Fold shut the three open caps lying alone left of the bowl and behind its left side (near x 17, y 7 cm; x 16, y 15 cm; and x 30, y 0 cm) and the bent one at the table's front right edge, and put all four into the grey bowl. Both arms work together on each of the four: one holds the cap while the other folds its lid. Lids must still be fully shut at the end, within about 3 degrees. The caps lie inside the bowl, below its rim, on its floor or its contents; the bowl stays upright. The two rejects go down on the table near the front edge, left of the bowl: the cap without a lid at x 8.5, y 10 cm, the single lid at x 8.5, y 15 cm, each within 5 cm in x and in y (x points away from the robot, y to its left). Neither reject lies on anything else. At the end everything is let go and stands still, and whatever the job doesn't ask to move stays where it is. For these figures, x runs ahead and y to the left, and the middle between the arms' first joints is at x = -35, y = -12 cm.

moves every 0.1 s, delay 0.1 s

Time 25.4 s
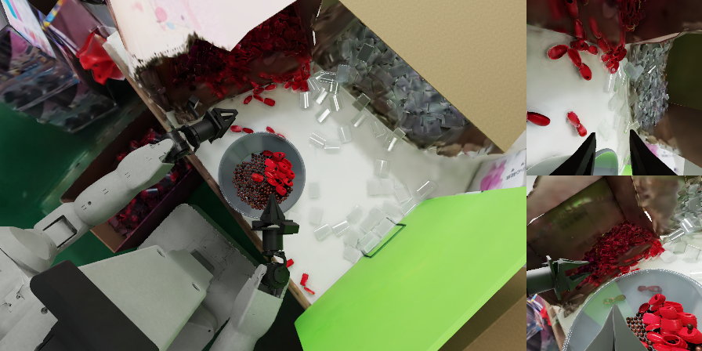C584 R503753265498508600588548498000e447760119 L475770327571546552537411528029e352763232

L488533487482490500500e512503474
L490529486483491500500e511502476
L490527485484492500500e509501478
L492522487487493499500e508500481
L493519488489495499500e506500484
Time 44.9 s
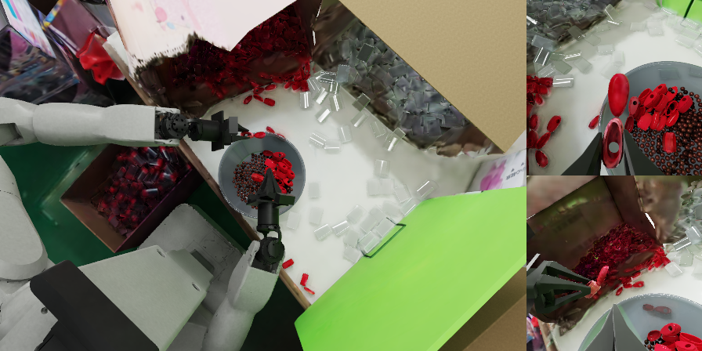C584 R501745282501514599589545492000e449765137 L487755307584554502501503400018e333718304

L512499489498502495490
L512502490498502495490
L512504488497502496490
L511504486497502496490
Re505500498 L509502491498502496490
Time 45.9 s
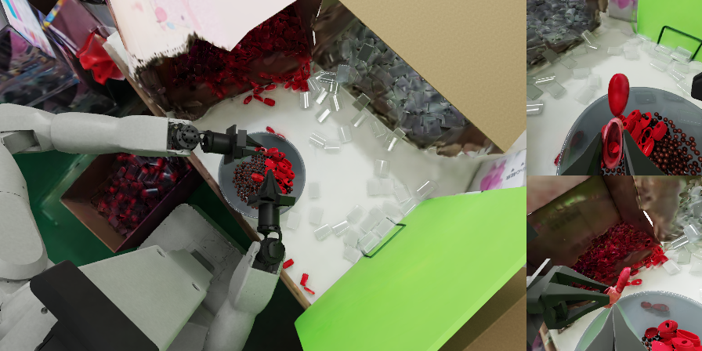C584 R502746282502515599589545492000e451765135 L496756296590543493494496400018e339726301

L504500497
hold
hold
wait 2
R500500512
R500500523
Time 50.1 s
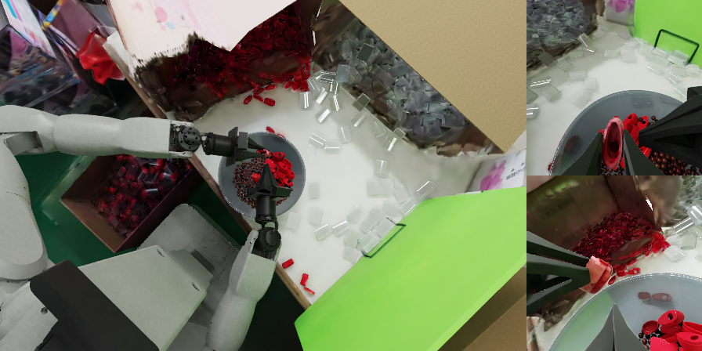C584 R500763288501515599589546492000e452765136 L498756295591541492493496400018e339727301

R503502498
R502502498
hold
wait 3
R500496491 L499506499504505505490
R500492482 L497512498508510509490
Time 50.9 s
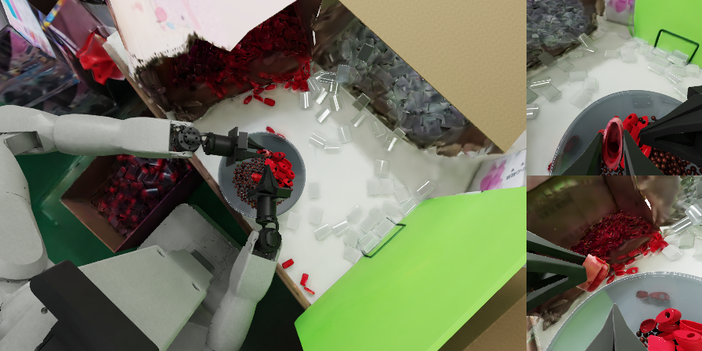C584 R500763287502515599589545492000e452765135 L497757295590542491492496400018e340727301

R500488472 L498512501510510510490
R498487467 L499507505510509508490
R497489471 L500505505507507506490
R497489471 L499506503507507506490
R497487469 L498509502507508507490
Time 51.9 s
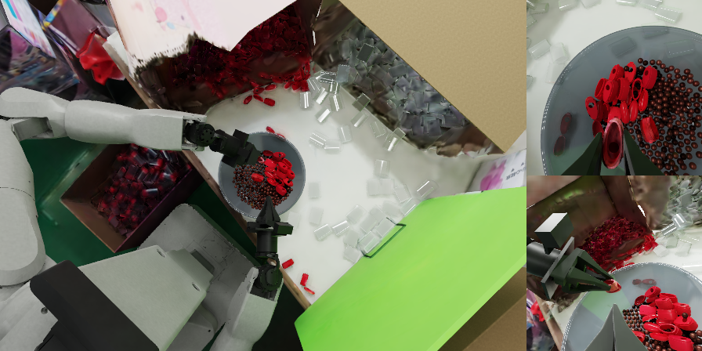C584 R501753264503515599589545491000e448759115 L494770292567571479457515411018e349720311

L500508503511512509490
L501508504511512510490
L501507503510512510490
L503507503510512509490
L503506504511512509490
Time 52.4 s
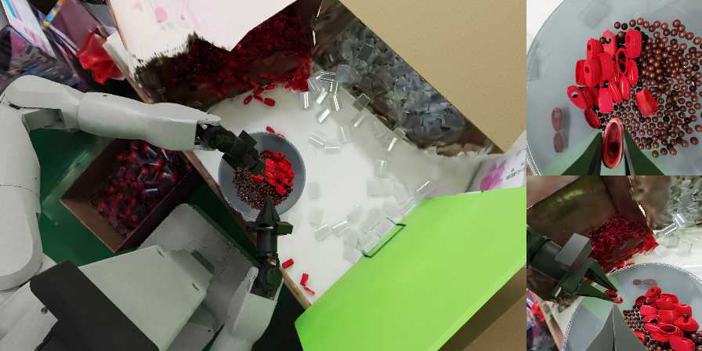C584 R501753264503515599589545491000e448759115 L492777292548586480435519427018e359716317

L502507504511512510490
L504506503511512509490
L505505504511512509490
L504505503510512509490
L505505502510512509490
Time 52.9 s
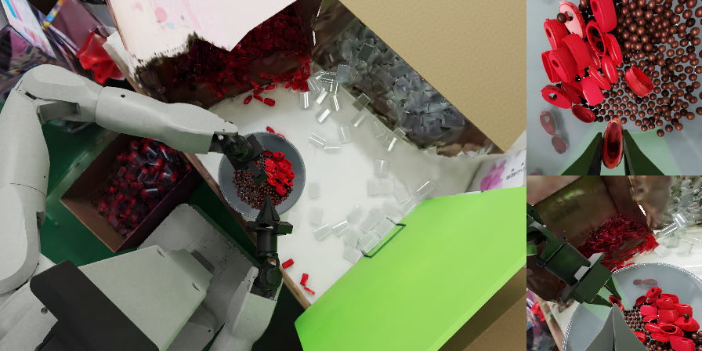C584 R501753264502515599589545491000e448759115 L490783293526596488417516446018e372711322

L507509503509510507490
L508512502507508505490
L506511501504505503490
L502511500502502502490
L502510500
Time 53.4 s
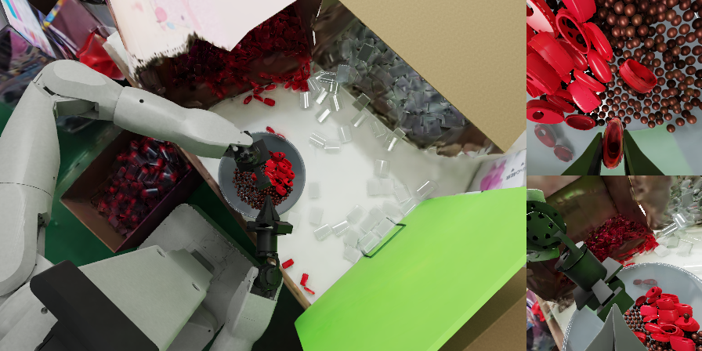C584 R501753264502515599589545491000e448759115 L492789293515599496409512460018e382709323

L502509501e499512494
L501509500e498513493
L499511496
L498511496
L500509499
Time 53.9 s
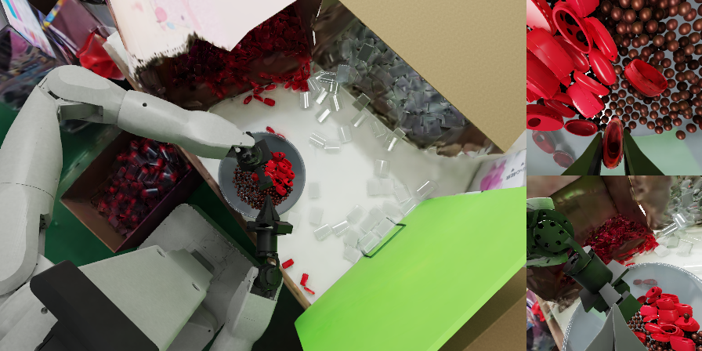C584 R501753264502515599589545491000e448759115 L493792294515599498409513460018e383712322

L501507499
L500505499
L499503498
L499502499500501500514
L499502499500500500513
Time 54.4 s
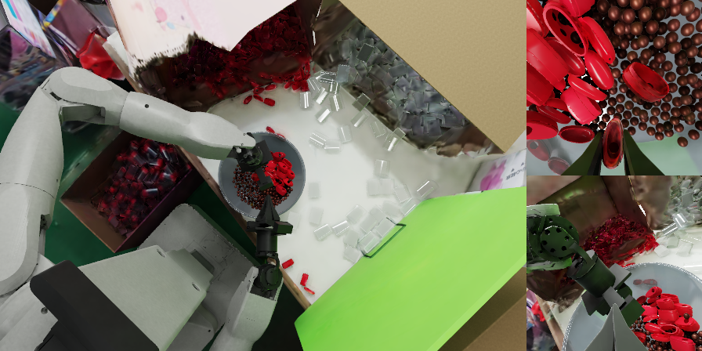C584 R501753264502515599589545491000e448759115 L493794294515599497409512460019e383713321

L500501500500500500511
hold
hold
hold
hold
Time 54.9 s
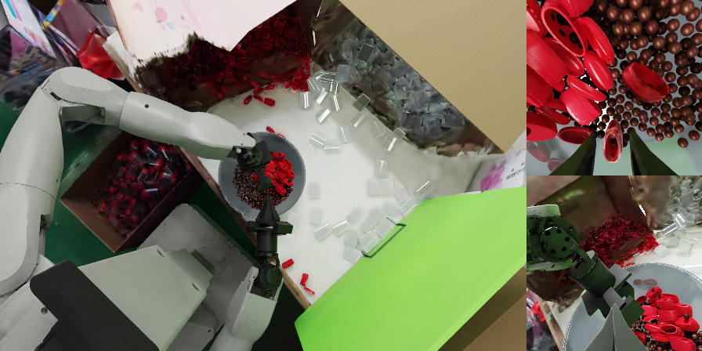C584 R501753264502515599589545491000e448759115 L493794294515599497409512460030e383713321

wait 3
L498489500
L496477500
L501466500497497499493
L508459505496493497493
L521465507496490494486
L527476506496489494487
L527484502495490494489
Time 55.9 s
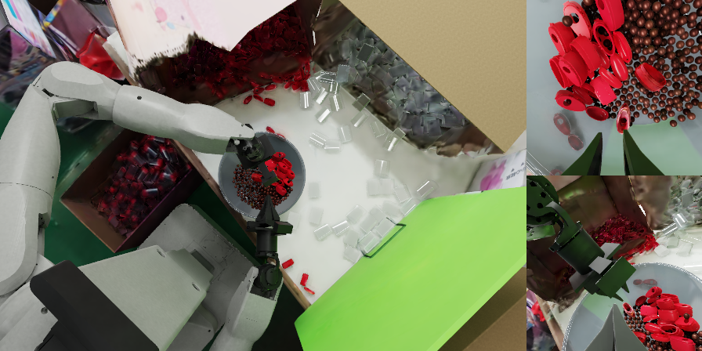C584 R501753264502515599589545491000e448759115 L497779295519598493414513450014e382710323

L523492497496492496493
L518496496496494497495
L516497497497495498500
L514496499498496498500
L512496500498497498500
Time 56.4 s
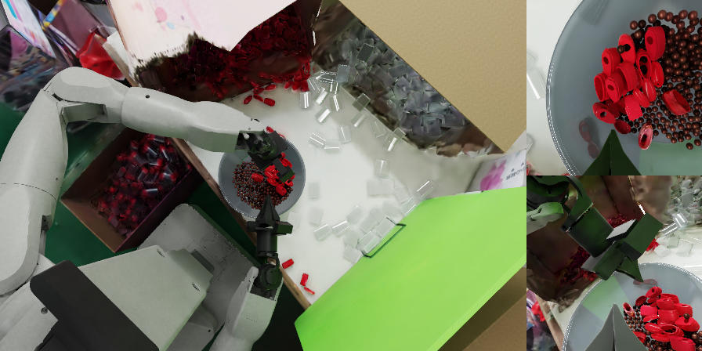C584 R501753264502515599589545491000e448759115 L507776294526596490422515440000e387713321

L509497499498498498500
L508498500499497498500
L507498499499497499500
L508497499498498499500
L508497500498498499500
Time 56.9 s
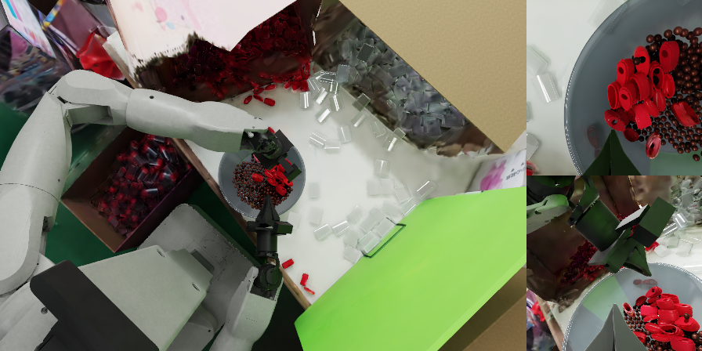C584 R501753264502515599589545491000e448759115 L511775294529595489425516436000e389715320

L505498501
L502499500
hold
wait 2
L502498501e500501499
L506497504499499499500e503504497
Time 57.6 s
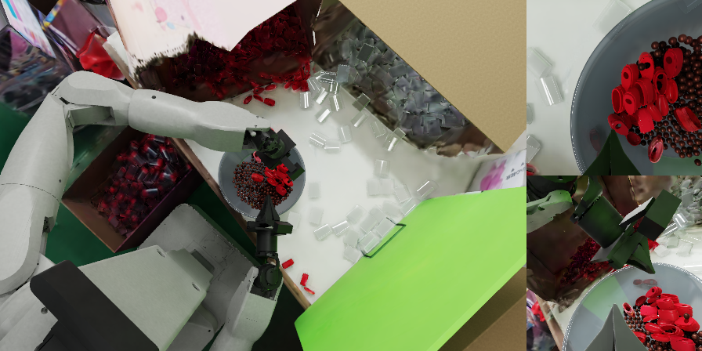C584 R501753264502515599589545491000e448759115 L513774294530595488426516435000e390716319

L512495508497499499500e506509494
L515495512494498499500e508514490
L518496515492497499500e510518487
L516498517490497499500e512521484
L514502520488497499500e512524480
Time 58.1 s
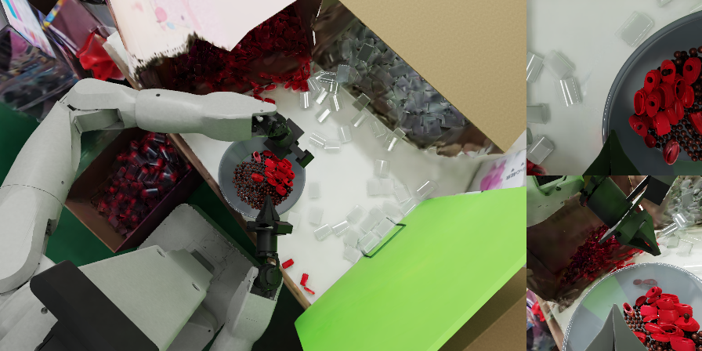C584 R501753264502515599589545491000e448759115 L520769301533592481429511430000e394722315

L509506522486496500500e512526478
L503512524485495501500e512527475
L496518522484495502500e511528473
L489524519482495503500e509528472
L482531516481495503500e508527471
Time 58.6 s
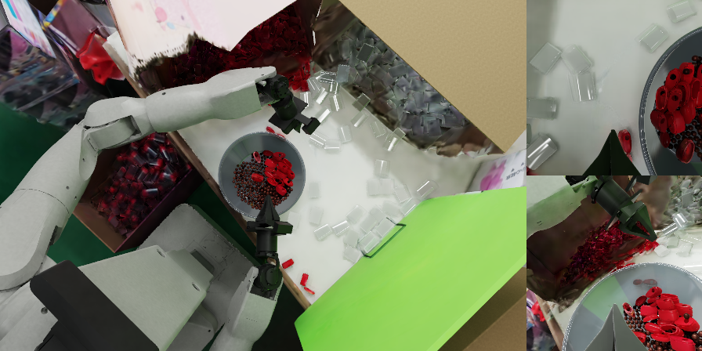C584 R501753264502515599589545491000e448759115 L522770314536585462435493424000e399733304

L476535512481495503500e505525471
L472538507482496503500e504523472
L471538502483497503500e503520474
L473535498484497503500e503517477
L476530495486498502500e502514481
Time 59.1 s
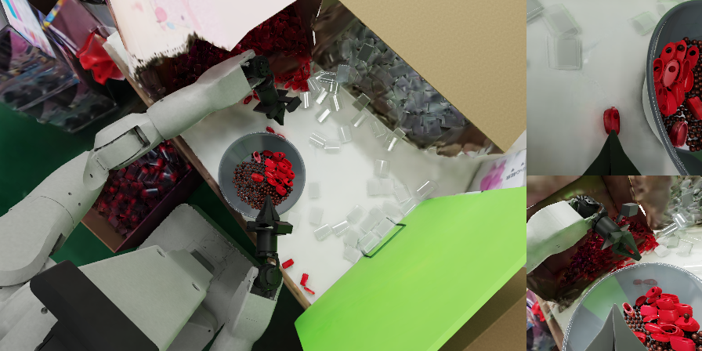C584 R501753264502515599589545491000e448759115 L510785322537571440442467425000e402744292

L482523495490499502500e502510485
L489514495494500501500e501506491
L496505497e500503496
hold
L501497501
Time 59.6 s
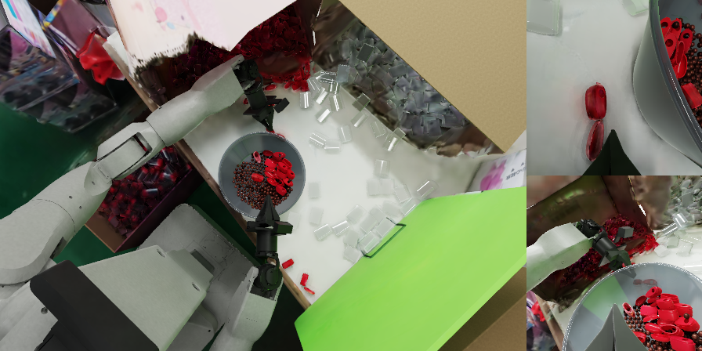C584 R501753264502515599589545491000e448759115 L503794320536564432445456429000e402748286

L501498501
L501498501
L501498501
L501498501
hold
hold
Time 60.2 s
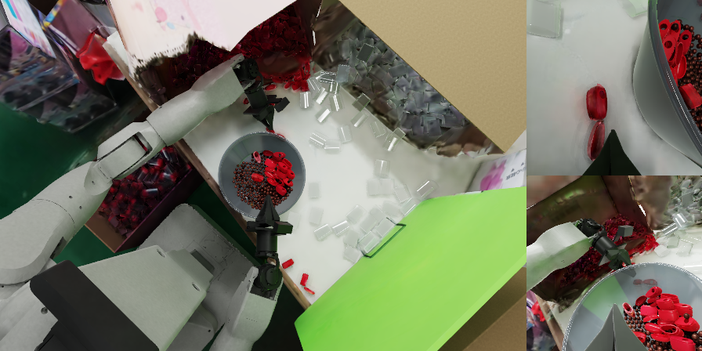C584 R501753264502515599589545491000e448759115 L503793320536564432444456429000e402748286

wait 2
L503506493501499498500
L506513486502499495500
L507515481502499496500
L503519479500500498500e489505496
L502516485e489500503
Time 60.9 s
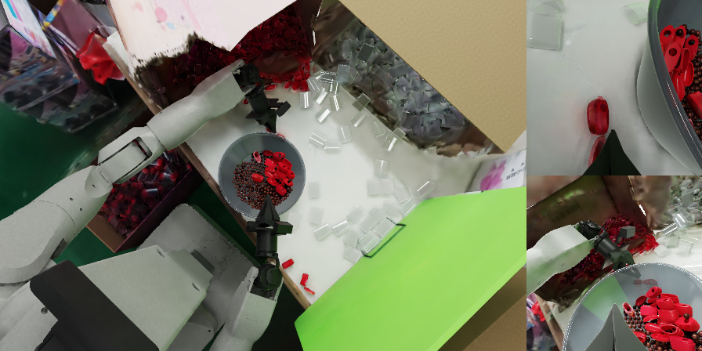C584 R501753264502515599589545491000e448759115 L506796316541563434443462428000e402750284

L498512493
L498510502
L499509497
L503507501e500495507
L506504506e504492512
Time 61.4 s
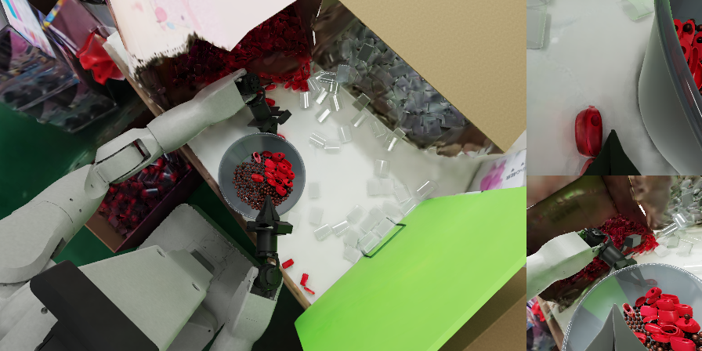C584 R501753264502515599589545491000e448759115 L507800312541562434442462428000e400750284

L507503513
L510500519
L513499519
L515499517
L514499513
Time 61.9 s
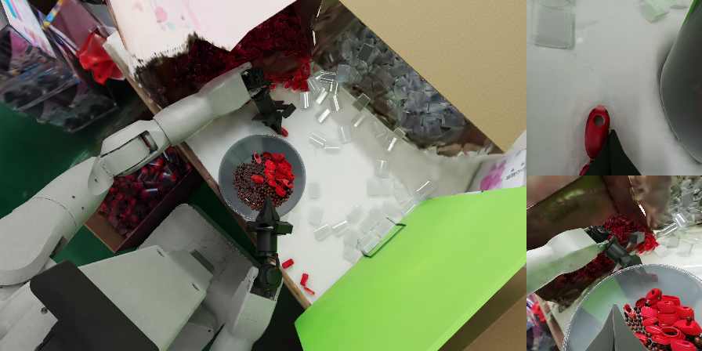C584 R501753264502515599589545491000e448759115 L511801319541563434443461428000e406745289

L511500511e515486511
L508501509e511487511
L504500508
L502500510
L503501508
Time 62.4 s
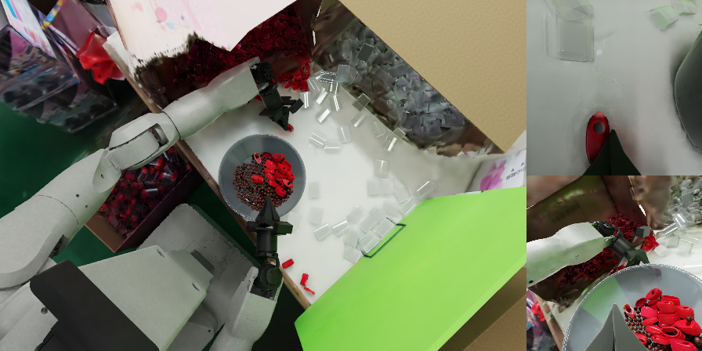C584 R501753264502515599589545491000e448759115 L516801322540563433442461429000e413740292

L504502507
L506500505
L506499505
L504500504
L501501503e501495505
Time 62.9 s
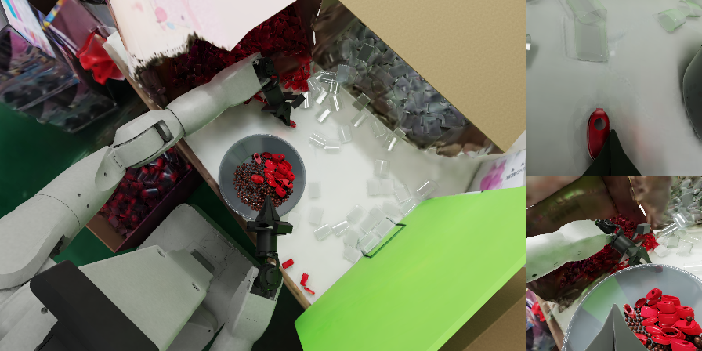C584 R501753264502515599589545491000e448759115 L518801326541562434442462428000e417737293

L500502500e498497505
L499502502
L498501504
L497501504
L498501502
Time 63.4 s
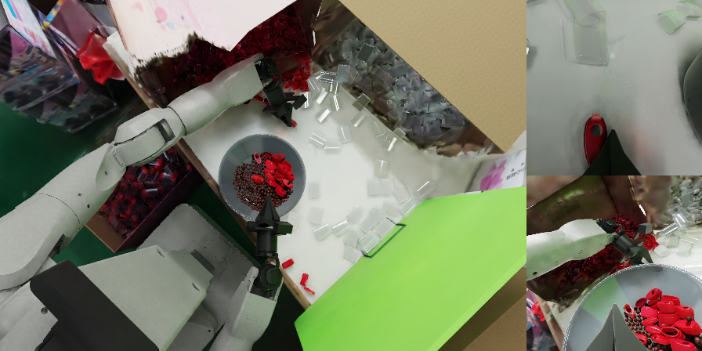C584 R501753264502515599589545491000e448759115 L519801325540562433442461429000e418736294

hold
hold
hold
L498491496
L495482493501500501500
L495477495509499503531
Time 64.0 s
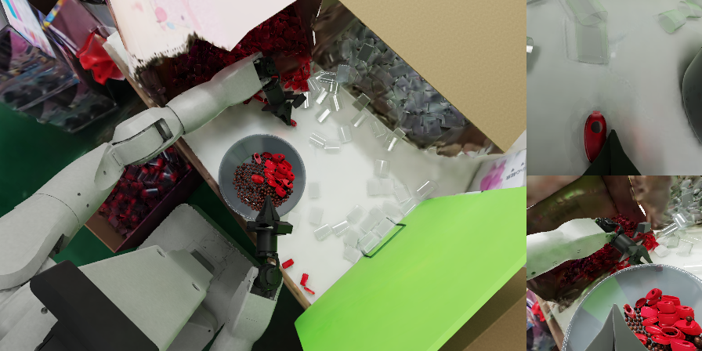C584 R501753264502515599589545491000e448759115 L518799325541563434442462428000e415737295

L493483497515498505531
L491485499518498506524
L492486498517498507505
L492486499517498508500
L493485500517498508500
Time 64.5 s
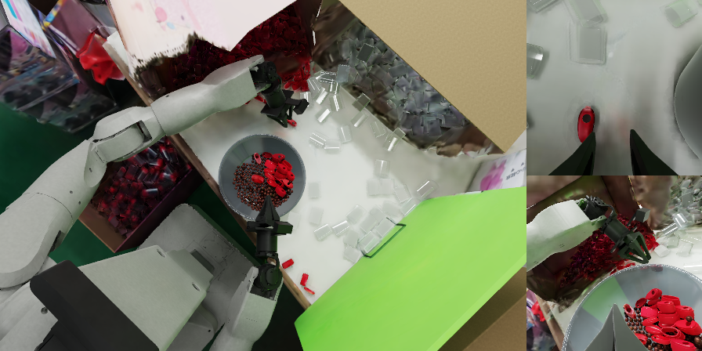C584 R501753264502515599589545491000e448759115 L516789325536582455449477417030e402739298

L492485503517499508500
L491486505516499508500
L492485510516500508500
L492486513517501509500
L493496519512506506500
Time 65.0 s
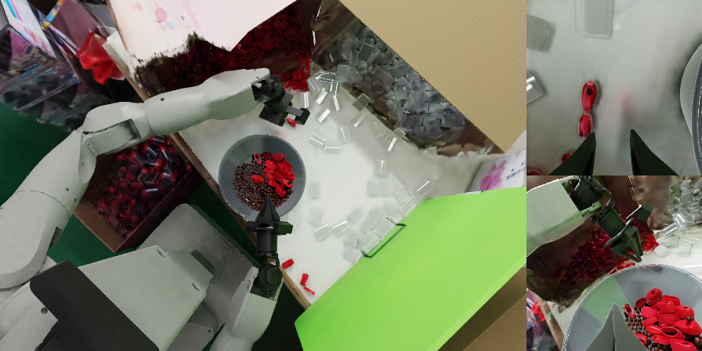C584 R501753264502515599589545491000e448759115 L512785326523596482453494412030e397735303

L496503520507509502500
L496508521504508501500
L495507513502505501500
L499508505500503500500
L501509503499503499500
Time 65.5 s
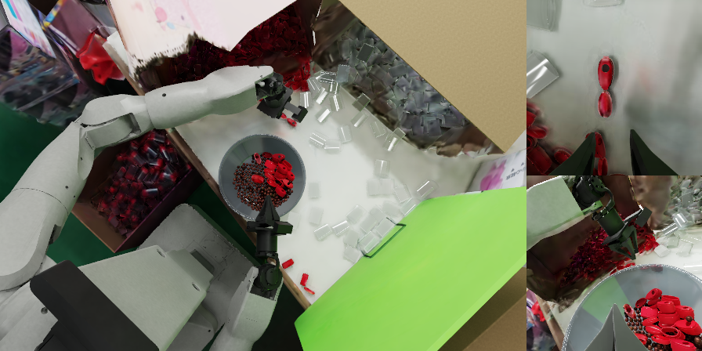C584 R501753264502515599589545491000e448759115 L510786333517598489443501418030e397731307

L502510502499503499500
L502509502
L503508500499502499500
L503507499498502499500
L502508500498502499500
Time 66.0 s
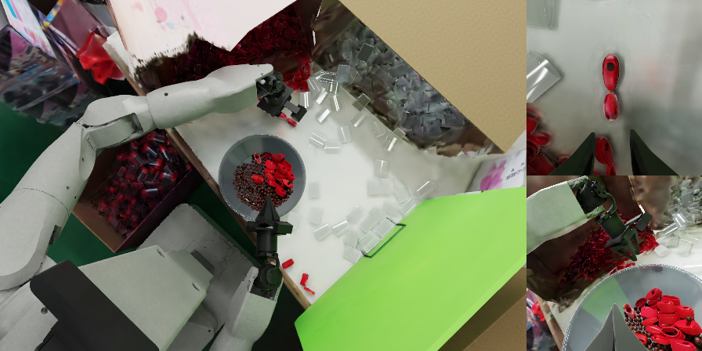C584 R501753264502515599589545491000e448759115 L510790335518598488440501420030e398732306

L501507500
L501504500
L501502498
L501501498
L500501498
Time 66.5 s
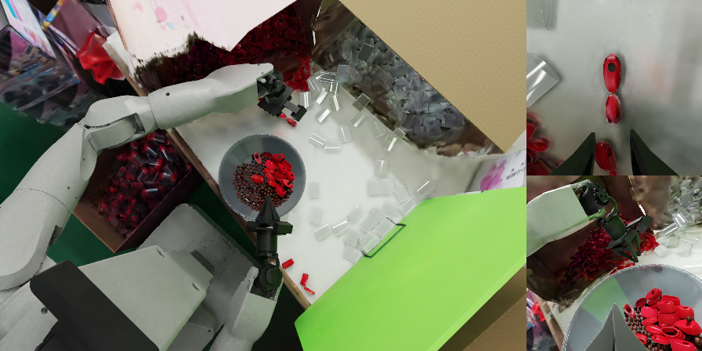C584 R501753264502515599589545491000e448759115 L511792336519597487439501421030e399732305

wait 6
L503509499
L504516499499500499500
L503516498
L501515496
L501512499499500500500
L502510499
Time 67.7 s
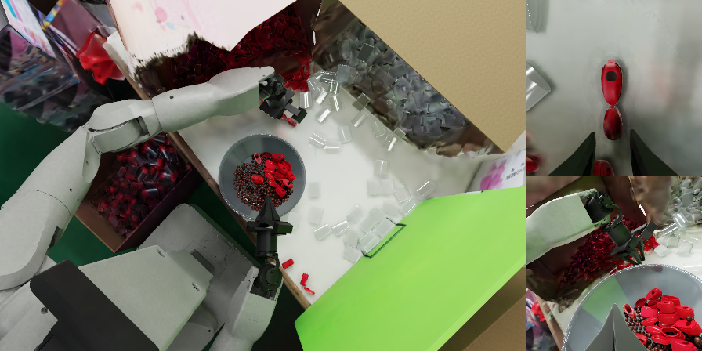C584 R501753264502515599589545491000e448759115 L512798335520597485438501421030e401734303

L501509499
L501508499
L500507499
L500507499
L500508499
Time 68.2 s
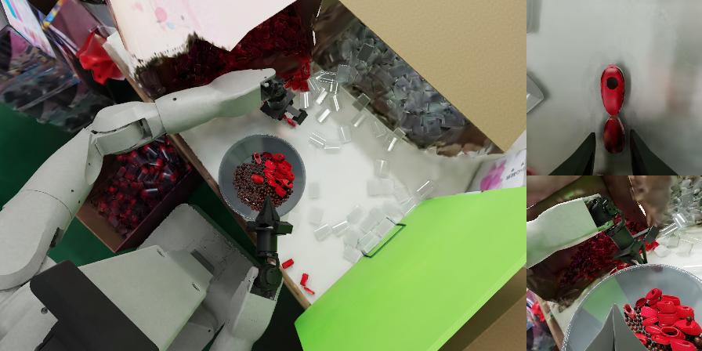C584 R501753264502515599589545491000e448759115 L513801335520597485438500421030e403735302

L500507499
L500504499
L500502500
L500501501500500500495
L499501501500500500495
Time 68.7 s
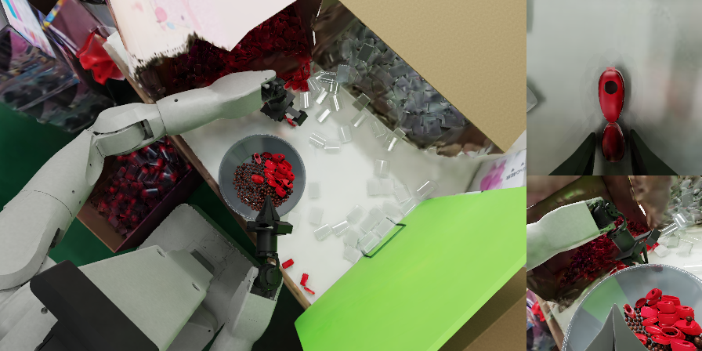C584 R501753264502515599589545491000e448759115 L513803334520597484439500421029e403735301

L499500501500500500492
L500500500500500500492
L500500500500500500494
hold
hold
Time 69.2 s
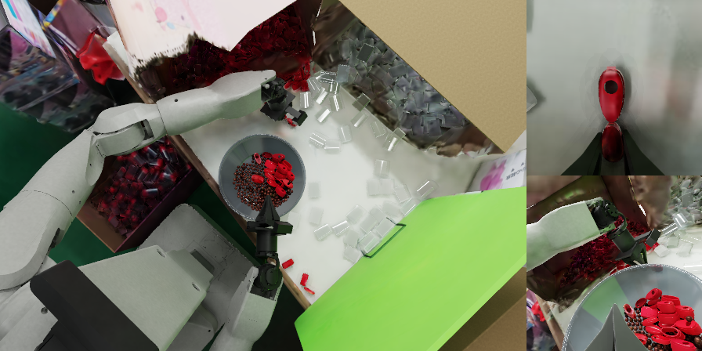C584 R501753264502515599589545491000e448759115 L513803335520597484438500421018e403735301

hold
L500500500500500500495
L500500500500500500495
L500500500500500500495
L500500500500500500506
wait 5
R496499495500498492531 L499490500
R492497491500497484531 L499480500
R490498490501496482522 L500470494502501495500
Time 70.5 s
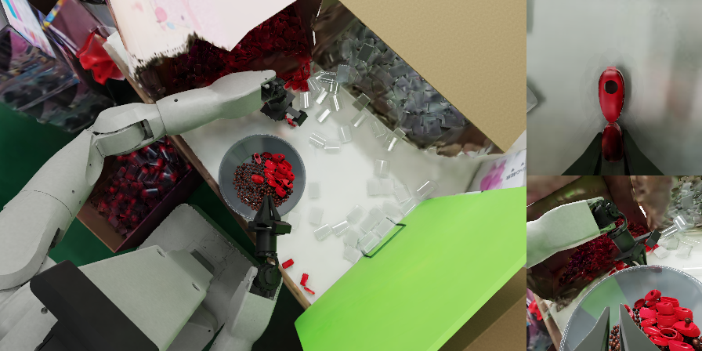C584 R500753264502515599592539492017e449759114 L513802334520597484438500421018e402735301

R491497490501496483505 L500466488503501491500
R494499494501497488500 L499473489502500492500
R495498495501497490500 L495482484502501493500
R496499496501497489500 L496480480503501490500
R494499496501496488500 L497473473502503488500
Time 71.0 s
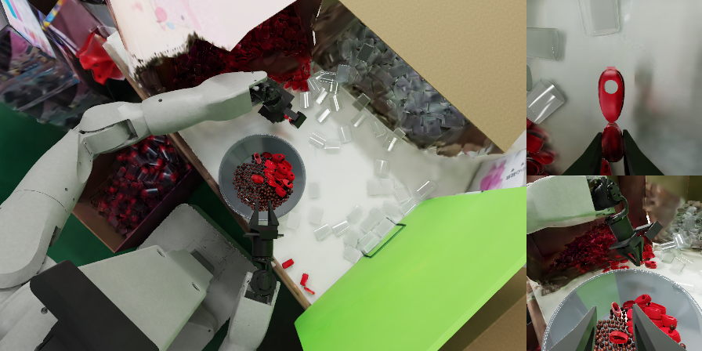C584 R497752261501513599599516497030e457756106 L514788329533594488438512422018e393736303

R496499496500497492500 L497483484501502493500
R497498497501498492500 L496484486502503493500
R496498497502497489500 L497478483502504491500
R495498497502496487500 L496472476502506489500
R497499497501496486500 L495474475501509489500
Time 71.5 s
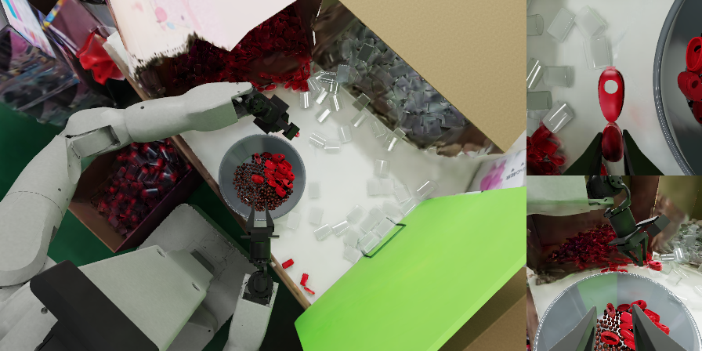C584 R494752260498511599600498503030e462754103 L514776319548587489437525427018e383739301

R497499498501495485500 L492475474501512489500
R497498498501496488500 L492483482501509493500
R498498499501496487500 L490485483500511494500
R497499499501495483500 L489484479499515493500
R496498499501493481500 L484485476498518493500
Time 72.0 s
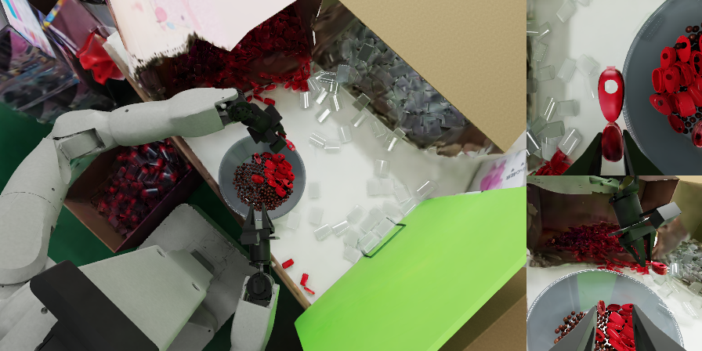C584 R493752259493511599596474510030e469752100 L511765308559578478429537440018e374739300

R498498499501494481500 L481489477498518495500
R499500508501495484500 L479493477497518495500
R497501516500496488500 L477494476497518495500
R499497513501498493500 L475496474497517495500
R502497505 L476497476497514495500
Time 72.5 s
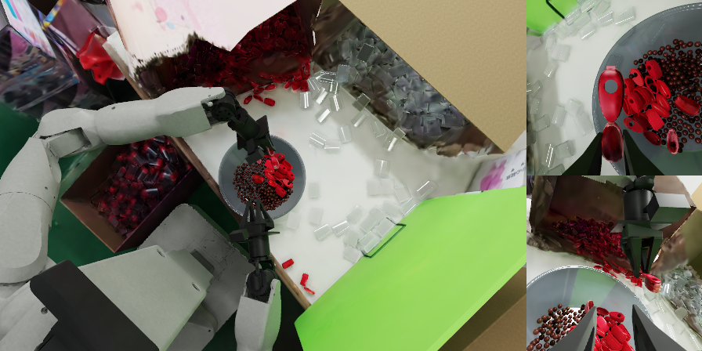C584 R490751262487512598585450517030e479751101 L502759295556570456417543464018e366737301

L480498481497511497500e486502494
L484499485497508498500e489503494
L488498487498506497500
L489498486498505497500
L490500490498504498500
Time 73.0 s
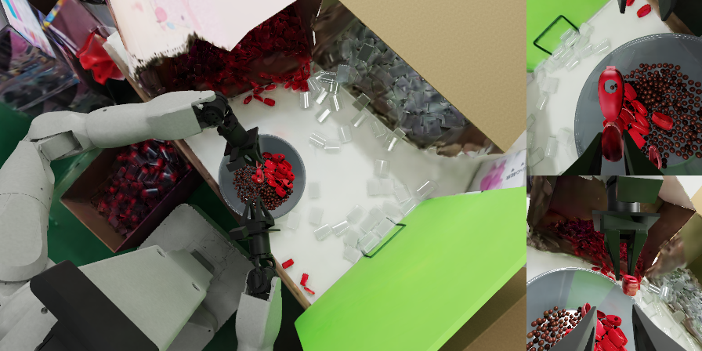C584 R491751263487512598584449517030e480752102 L494758286551564443415546476018e360738299

L492500493499503499500
L494499495499503499500
L494498494499503498500
L494499495
L493500494500502499500
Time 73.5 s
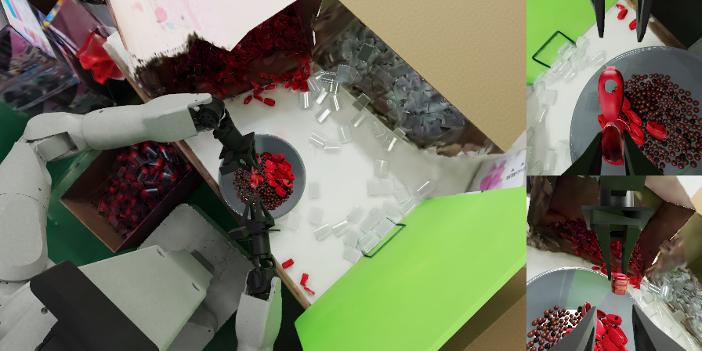C584 R491751263487512598584449517030e480751102 L491758282550562439415548479018e358738298

L495499495
L498499498
hold
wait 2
R499503509499499501500
R498506516
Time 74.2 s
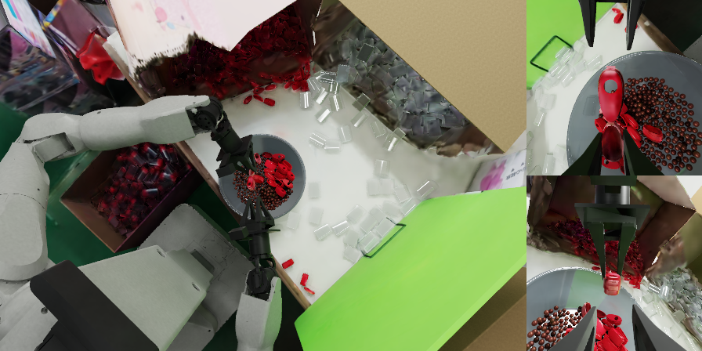C584 R491751263487512598584449517030e480752103 L489758281549561438415549481018e356737298

R499504515
R499500514
R499501512
R499501510
R500499509
